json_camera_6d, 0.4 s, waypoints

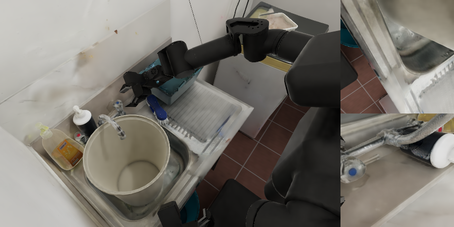R -195 -65 885, -77 41 49, -36 -91 20, 61. L 56 319 631, 9 -10 99, 90 -41 -13, 107. Camera 933, -1 -58 -81
{"right": {"position": [-0.195, -0.065, 0.885], "rotation": [-0.530, 0.025, -0.848, -0.363, -0.910, 0.200], "gripper": 0.061}, "left": {"position": [0.056, 0.319, 0.631], "rotation": [-0.415, -0.908, -0.055, 0.905, -0.406, -0.126], "gripper": 0.107}}

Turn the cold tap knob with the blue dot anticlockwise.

{"right": {"position": [-0.162, -0.084, 0.855], "rotation": [-0.519, 0.034, -0.854, -0.368, -0.911, 0.187], "gripper": 0.062}, "left": {"position": [0.056, 0.319, 0.632], "rotation": [-0.415, -0.908, -0.054, 0.905, -0.406, -0.126], "gripper": 0.106}}
